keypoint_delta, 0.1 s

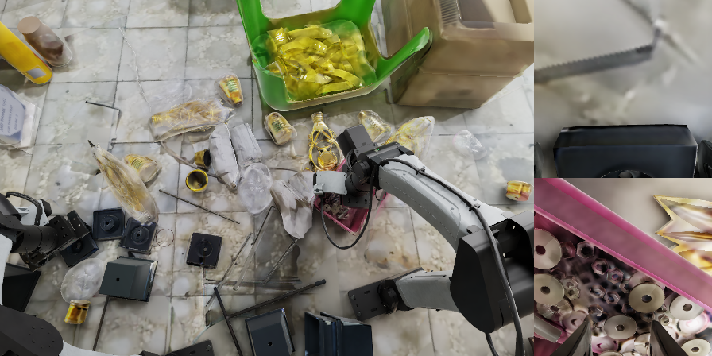R 213 735 181, 0 100 -1, 6 1 100, 37. L -496 747 65, -5 100 7, 78 0 63, 96. Camera 765, 0 96 29, 100 0 0

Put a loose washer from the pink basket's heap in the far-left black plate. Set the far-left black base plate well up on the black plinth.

R499509502501501504501501495 L500500500496500497504500503
